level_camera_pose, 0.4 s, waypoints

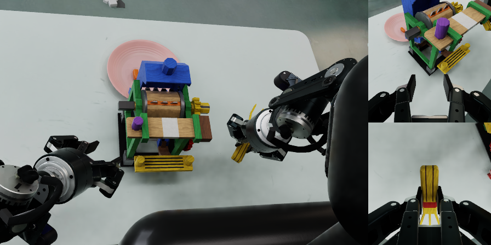R 338 733 364, 8 97 23, -87 -5 50, 22. L 41 689 290, 47 67 57, 82 -8 -57, 49. Camera 857, 23 85 47, 96 -27 0
R585683341508597523413495550022 L510672322547567557582492443049

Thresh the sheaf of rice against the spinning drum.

R593697346513597522415499553006 L510672322547567557582492443050
